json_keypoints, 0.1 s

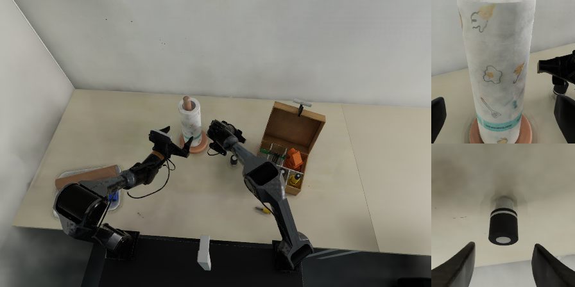R 481 -85 84, 50 -29 -82, 51 86 1, 50. L 387 127 194, 88 -38 -29, -39 -92 0, 99. Camera -97 -41 1021, 48 2 -88, 6 -100 1
{"right": {"points": [420.8, -50.3, 182.2, 462.7, -115.4, 83.9, 498.8, -55.0, 84.5]}, "left": {"points": [281.7, 172.5, 228.7, 363.8, 72.7, 194.0, 410.6, 181.7, 193.8]}}

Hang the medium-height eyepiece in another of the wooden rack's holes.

{"right": {"points": [434.2, -57.9, 161.5, 476.1, -123.0, 63.2, 512.6, -62.0, 64.0]}, "left": {"points": [281.8, 172.5, 229.0, 363.8, 72.3, 194.3, 410.8, 182.0, 194.0]}}
